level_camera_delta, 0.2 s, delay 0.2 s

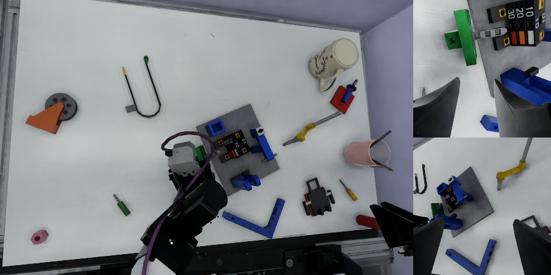R 497 433 -90, -20 38 90, 86 50 -2, 82. L 142 623 -23, 34 72 61, 84 -52 15, 41. Camera 700, 23 97 12, 97 -23 0

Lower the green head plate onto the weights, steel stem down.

R500500500500500500501 L499504500496479502501
